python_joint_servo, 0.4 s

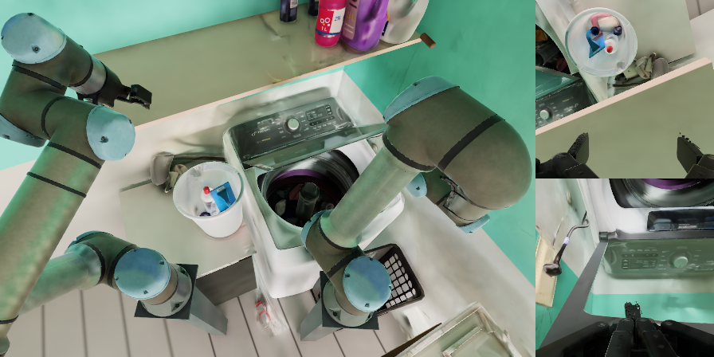R joints 35 -69 130 -167 -30 -71, 569 -460 -232, 78 38 -49, -43 90 2, 1. L joints 71 -127 113 -103 -82 -15, 369 331 65, 47 0 -88, 1 100 0, 88. Camera -175 -47 603, 53 3 -85, 5 -100 -1
right.servo_j([0.603, -1.202, 2.262, -2.907, -0.531, -1.236])
right.gripper.move(0.001)
left.servo_j([1.247, -2.218, 1.969, -1.799, -1.431, -0.266])
left.gripper.move(0.088)

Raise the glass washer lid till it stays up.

right.servo_j([0.659, -1.205, 2.230, -2.962, -0.559, -1.137])
right.gripper.move(0.000)
